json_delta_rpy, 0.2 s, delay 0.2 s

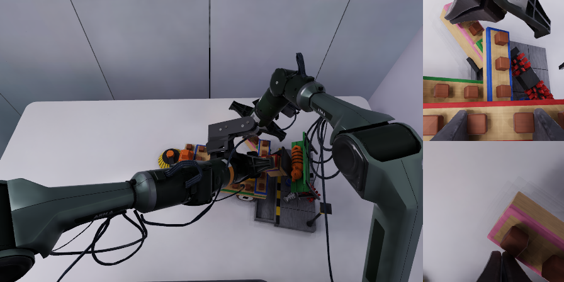R 437 -142 80, 6 29 -96, -47 -84 -28, 0. L 301 -124 161, 52 -51 -68, -17 -84 51, 45. Camera 2 -33 704, 55 -1 -83, -2 -100 0

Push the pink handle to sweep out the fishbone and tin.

{"right": {"position": {"x": 2.5, "y": -4.3, "z": -0.1}, "rotation": {"roll": 0.0, "pitch": 0.1, "yaw": -1.7}}, "left": {"grip": 0.00}}
